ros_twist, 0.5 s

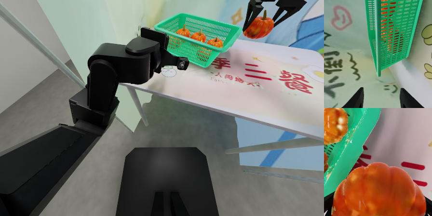R 655 -340 139, 3 -2 -100, -10 -100 2, 84. L 557 23 126, 92 -35 -19, -15 15 -98, 39. Base. Camera 218 28 288, 50 0 -87, -1 -100 0

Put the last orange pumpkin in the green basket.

right_twist: {linear: {x: 0.044, y: 0.114, z: 0.033}, angular: {x: -0.01, y: -0.02, z: 0.01}}
right_gripper: {position: 0.078}
left_twist: {linear: {x: 0.000, y: 0.000, z: 0.000}, angular: {x: 0.00, y: 0.00, z: 0.00}}
left_gripper: {position: 0.040}
cmd_vel: {linear: {x: 0.000, y: 0.000}, angular: {z: -0.001}}
